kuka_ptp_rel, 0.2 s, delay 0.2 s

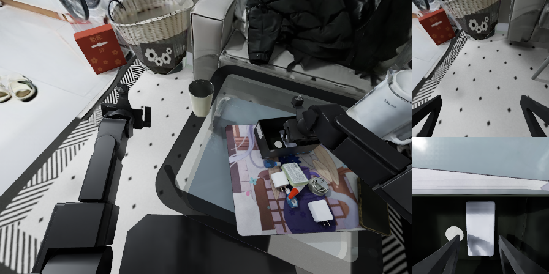R joints -23 37 42 -86 -46 -20 73, 535 -277 35, 17 3 -99, 16 -99 -1, 48. L joints 6 -8 1 86 0 0 -36, 611 279 72, 83 11 -54, 3 -99 -15, 99. Torso joints 200. Base. Camera 216 23 581, 50 0 -87, 2 -100 2

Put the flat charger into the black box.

R: PTP_REL {A1 -1.67, A2 2.37, A3 0.03, A4 -5.13, A5 -2.32, A6 -4.01, A7 2.97}
R: GRIP(55.0)
